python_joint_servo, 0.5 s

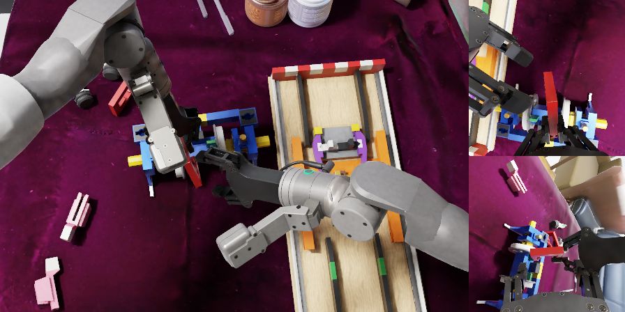R joints 73 49 -94 -113 2 5 21, 392 61 221, 28 80 -54, 50 36 79, 63. L joints -107 22 131 -66 -39 -44 -70, 443 110 183, -30 -28 -91, -38 91 -15, 11. Camera 126 13 1113, 32 2 -95, 6 -100 0
right.servo_j([1.282, 0.849, -1.639, -1.973, 0.031, 0.093, 0.364])
right.gripper.move(0.063)
left.servo_j([-1.859, 0.392, 2.286, -1.146, -0.684, -0.767, -1.217])
left.gripper.move(0.011)

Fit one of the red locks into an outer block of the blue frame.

right.servo_j([1.265, 0.768, -1.648, -1.904, 0.027, 0.102, 0.357])
right.gripper.move(0.064)
left.servo_j([-1.860, 0.392, 2.285, -1.146, -0.684, -0.767, -1.217])
left.gripper.move(0.000)
